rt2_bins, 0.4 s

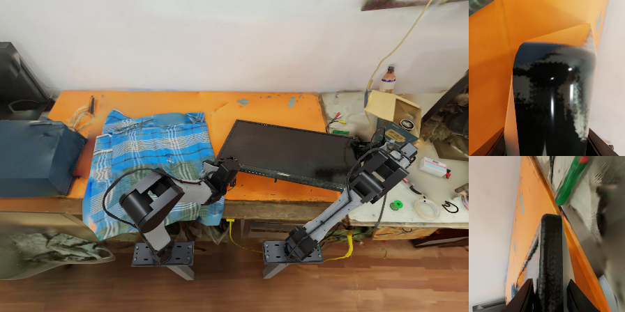R 409 -540 82, 82 41 -39, -31 -26 -92, 22. L 327 -16 74, 82 -25 -52, 53 -5 85, 49. Camera -172 2 940, 53 -3 -85, -2 -100 2

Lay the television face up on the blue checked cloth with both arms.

0 145 159 141 126 117 137 255 132 156 135 129 125 135 241
